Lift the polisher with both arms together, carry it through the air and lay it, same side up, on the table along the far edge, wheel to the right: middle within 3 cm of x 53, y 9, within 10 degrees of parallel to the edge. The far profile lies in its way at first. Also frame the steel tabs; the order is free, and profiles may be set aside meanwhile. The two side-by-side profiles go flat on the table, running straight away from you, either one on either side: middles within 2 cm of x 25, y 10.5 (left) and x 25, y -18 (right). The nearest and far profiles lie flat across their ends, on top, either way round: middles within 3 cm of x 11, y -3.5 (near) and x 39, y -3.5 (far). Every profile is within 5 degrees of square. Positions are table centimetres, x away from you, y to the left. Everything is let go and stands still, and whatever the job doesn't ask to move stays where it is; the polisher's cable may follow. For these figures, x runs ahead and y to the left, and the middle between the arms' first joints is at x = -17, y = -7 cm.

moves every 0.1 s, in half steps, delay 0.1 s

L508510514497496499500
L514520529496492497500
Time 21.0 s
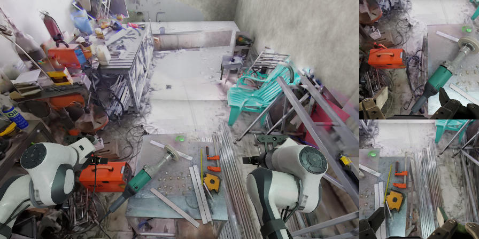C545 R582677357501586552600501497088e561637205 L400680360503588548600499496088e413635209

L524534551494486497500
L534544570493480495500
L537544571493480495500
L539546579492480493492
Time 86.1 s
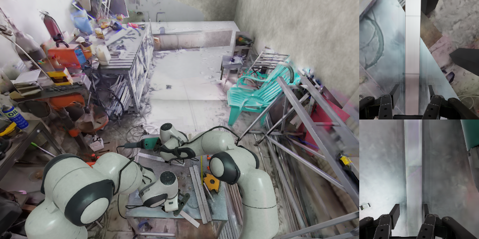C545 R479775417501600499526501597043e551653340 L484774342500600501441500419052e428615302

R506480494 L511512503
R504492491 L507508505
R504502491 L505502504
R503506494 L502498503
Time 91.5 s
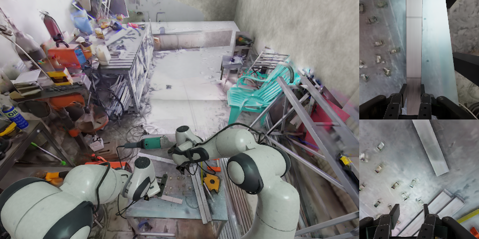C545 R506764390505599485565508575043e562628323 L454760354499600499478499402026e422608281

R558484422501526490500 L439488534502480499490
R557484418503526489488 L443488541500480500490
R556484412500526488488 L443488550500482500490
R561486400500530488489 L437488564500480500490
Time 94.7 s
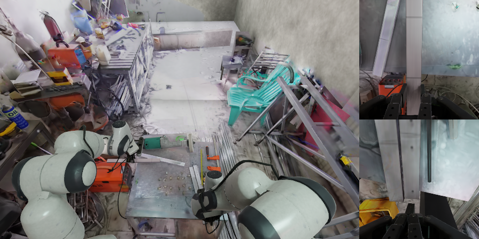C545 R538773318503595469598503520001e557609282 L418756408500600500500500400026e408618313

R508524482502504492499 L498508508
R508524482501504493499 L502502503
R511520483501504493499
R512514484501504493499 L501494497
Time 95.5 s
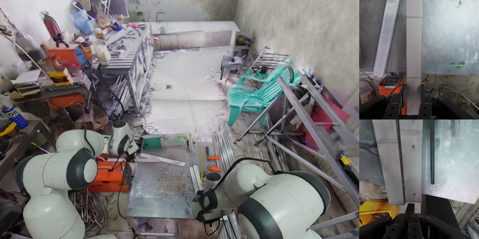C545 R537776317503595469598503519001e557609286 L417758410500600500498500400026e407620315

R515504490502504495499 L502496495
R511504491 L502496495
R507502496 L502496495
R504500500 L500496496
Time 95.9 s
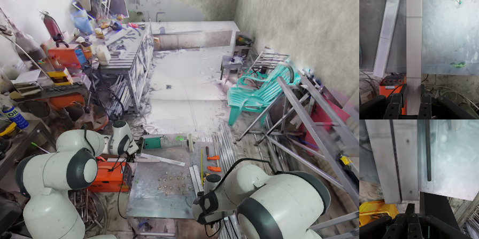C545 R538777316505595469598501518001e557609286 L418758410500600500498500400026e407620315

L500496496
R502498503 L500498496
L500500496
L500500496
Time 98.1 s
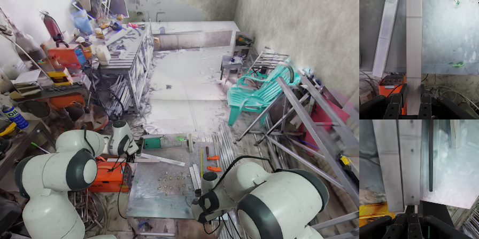C545 R536776321507596472598498520001e558610288 L418758409500600499498499400026e407619314

R437506482495504503499
R440506483493504504499
R452506483493504504499
R462506485493504504499
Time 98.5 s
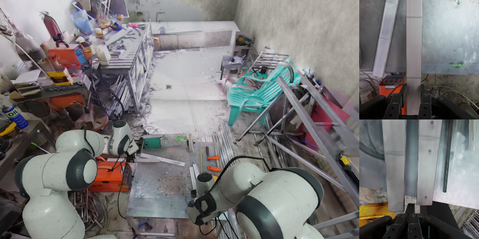C545 R531776320508596473598498521001e557610288 L418757410500600500498500400026e407619314

R469506485493506504499
R472506486492506502499
R475490484492506502499
R477472483493504504499
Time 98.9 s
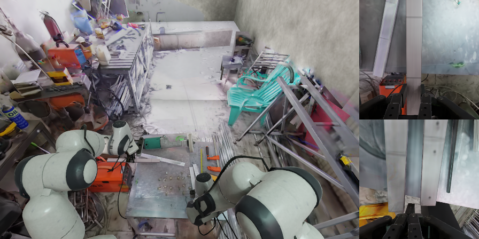C545 R529776320508596473598498521001e556610288 L418758410500600500498500400026e407619314

R482456487493502504499
R491442496
R494448517507500501514
R489458534516502500512
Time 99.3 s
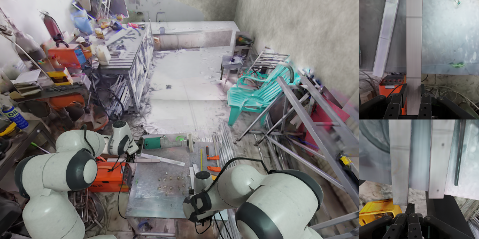C545 R526773318505595469599501517001e555609285 L418758410500600500498500400026e407619314

R479474553524506503533
R472486561527508503522
R472494557524510503521
R476500552520510503519
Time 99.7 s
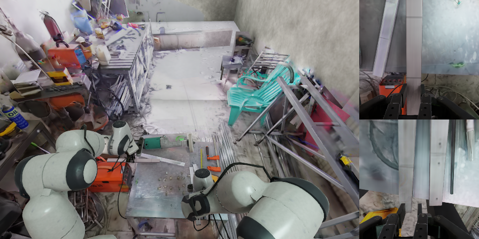C545 R523769326503598479599500514029e554609279 L418758410500600500498500400026e407619314

R482504546514508501510
R487508542513506502510
R486512537508506502500
R488514532506506503500
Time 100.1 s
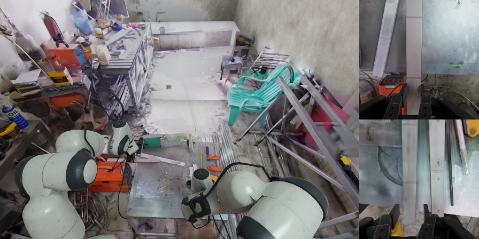C545 R521769333503599489599499511044e554609280 L418758410500600500498500400026e407619314

R489514522502504503500
R492514518502504503500
R495514519
R496514523502504503500
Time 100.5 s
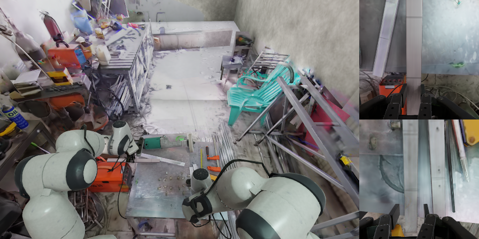C545 R520770336502600492600499509044e555609283 L418758410500600500498500400026e407619314

R497514524
R498514522
R497512515
R497510511
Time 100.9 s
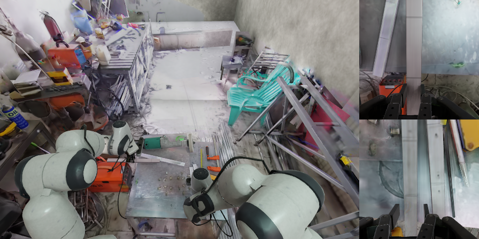C545 R521771338502600493600499509044e555610286 L418758410500600500498500400026e407619314

R496508509
R498508508
R499508507
R498508505
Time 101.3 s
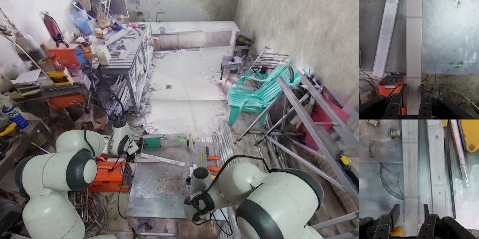C545 R520771339501600493600499508044e556610287 L418758410500600500498500400026e407619314

R499506503
R498504501
hold
hold
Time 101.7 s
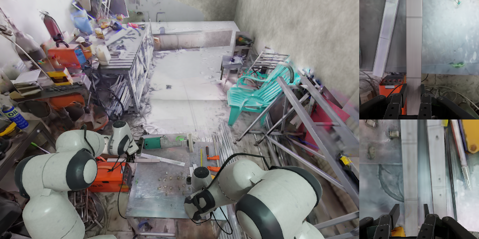C545 R520772339500600492600500508044e557610289 L418758410500600500498500400026e407619314

hold
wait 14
R500504500
R498508501
R498510501
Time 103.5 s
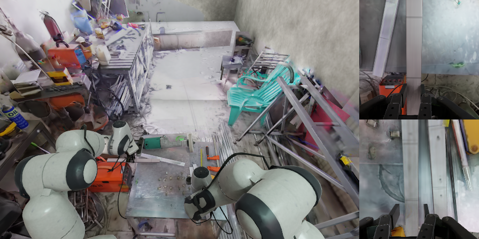C545 R520772339500600492600500508044e557610290 L418758410500600500498500400026e407619314

R499516498
R498522497
R497522495
R493524492
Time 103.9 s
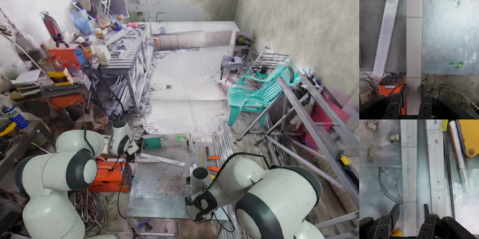C545 R521772341502600494600498509044e557611290 L418758410500600500498500400026e407619314

R490526490
R490526490
R490524490
R491522491
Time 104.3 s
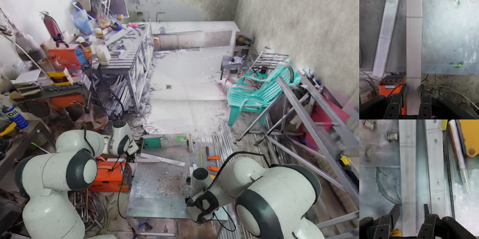C545 R521773340502600494600498509044e557611292 L418758410500600500498500400026e407619314

R491520491
R490518494
R490516494
R490516494
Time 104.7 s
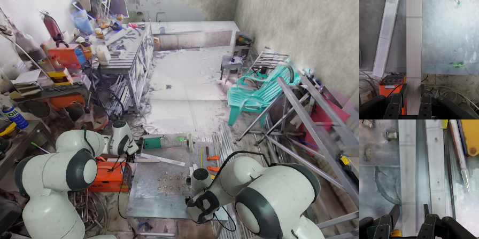C545 R521774340502600494600499509044e558611293 L418758410500600500498500400026e407619314

R490514494
R492512498
R494506501
R495502503
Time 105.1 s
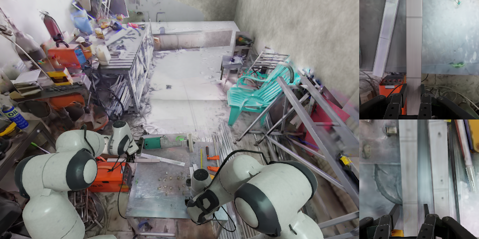C545 R520776339501600492600500508044e558612296 L418758410500600500498500400026e407619314

R497498504
R501496502
R503496501
R504496500
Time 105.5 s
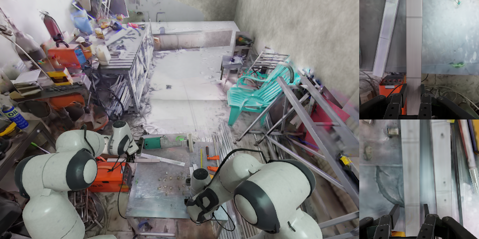C545 R519776340500600492600501508044e558613297 L418758410500600500498500400026e407619314

R503496498
R503496498
R503496498
R504496500
R504496500
R503496498
R504496500
R504496500
R503496498
R504496500
R503496498
R503498498
R503498496
R503500496
hold
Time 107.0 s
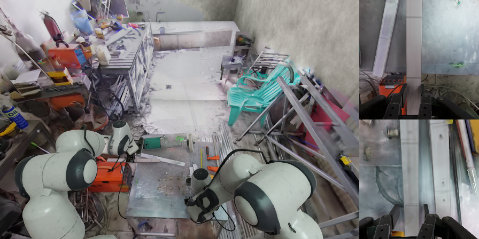C545 R520776340500600492600500508044e558612296 L418758410500600500498500400026e407619314

hold
hold
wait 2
R498500501502500499460
R498500501502500499460
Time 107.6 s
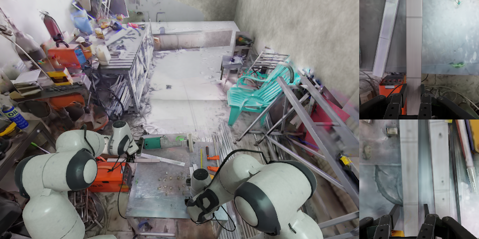C545 R520776339500600492600500508044e558612296 L418758410500600500498500400026e407619314

R498500501502500499460
R501500502502502499471
R504500503500502500474
R503500505501502502474
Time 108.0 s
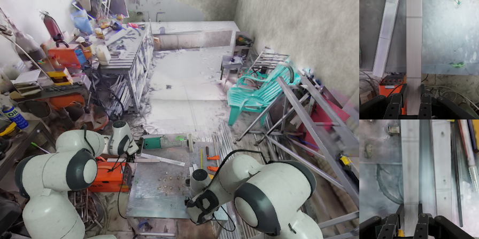C545 R519776339501600492600500508026e558612296 L418758410500600500498500400026e407619314

R503500505501500502474
R503500505
R502500503
hold
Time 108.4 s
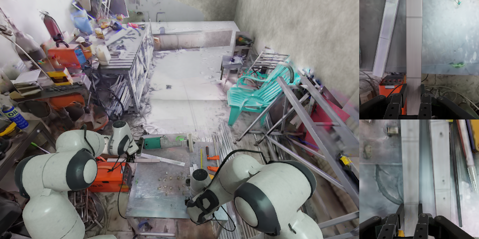C545 R520776339501600492600500508026e558612295 L418758410500600500498500400026e407619314

hold
R501480502
R501460502
R497440502
R496426500
R471440502502498495490
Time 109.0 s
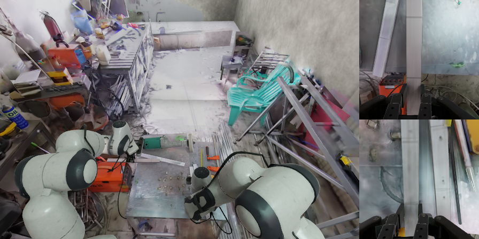C545 R519772340498600492600502506026e557611290 L418758410500600500498500400026e407619314

R446456505502500495490
R417478507499504498490
R395492508496506500490
R384500509494508501490
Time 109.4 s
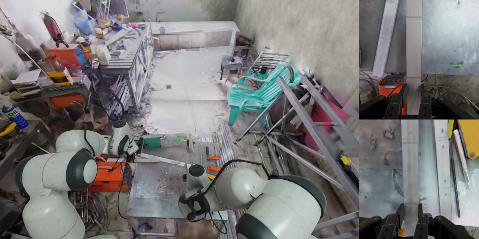C545 R514765342502600496600499506026e554609281 L418758410500600500498500400026e407619314

R402508504491506505490
R397512504490506506490
R393516505488506507490
R383514508489508504490
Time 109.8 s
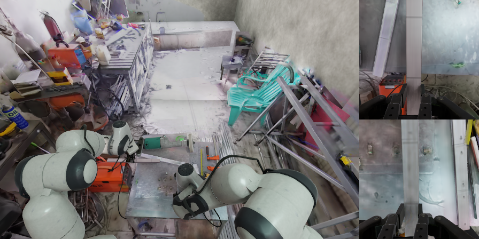C545 R503763344502600498600498504026e554610286 L418758410500600500498500400026e407619314

R398514506489508504490
R397516509489508504490
R397516512489508501490
R389518514489508501490
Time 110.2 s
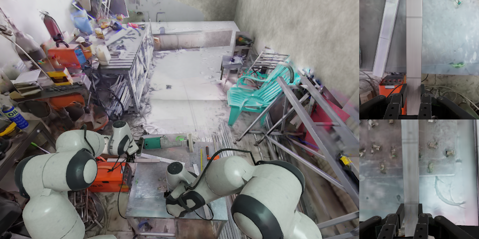C545 R490763345501600497600500501026e553612294 L418758410500600500498500400026e407619314

R403518510489506501490
R400520510489506501490
R401522511491504500490
R393522514493504499490
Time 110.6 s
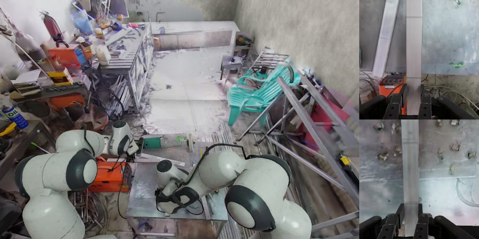C545 R477763347500600496600500499026e550616301 L418758410500600500498500400026e407619314

R407522510493502499490
R406524511490502499490
R404524512490502499490
R399524515492504498490
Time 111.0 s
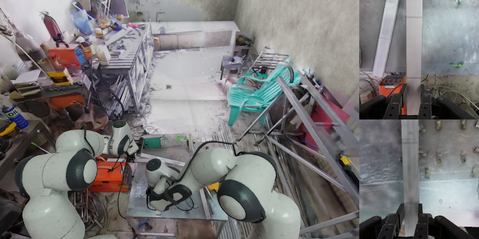C545 R465762348499600496600501499026e545620306 L418758410500600500498500400026e407619314

R399532515492504498490
R407538513492504498490
R431540511494504497490
R456552511494504497490
